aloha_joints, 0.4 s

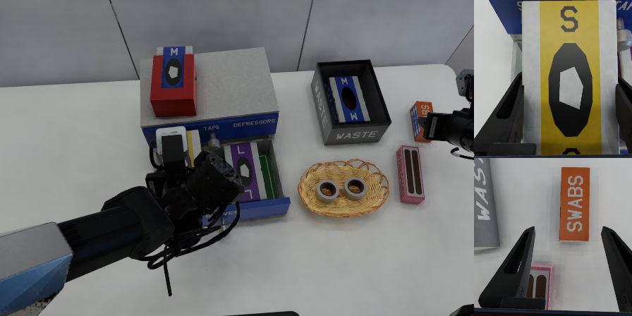R joints -17 111 -59 -5 6 -7, 428 -440 87, 69 -10 -71, -14 -99 1, 60. L joints -54 111 -72 16 43 -45, 330 73 127, 79 7 -61, 10 -100 0, 68. Camera 43 -8 686, 47 -2 -88, -5 -100 0
[-0.940, 1.938, -1.250, 0.281, 0.757, -0.791, 0.70, -0.290, 1.942, -1.032, -0.086, 0.113, -0.115, 0.62]

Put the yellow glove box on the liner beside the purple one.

[-0.947, 1.953, -1.269, 0.279, 0.755, -0.788, 0.58, -0.314, 1.972, -1.047, -0.106, 0.131, -0.118, 0.62]
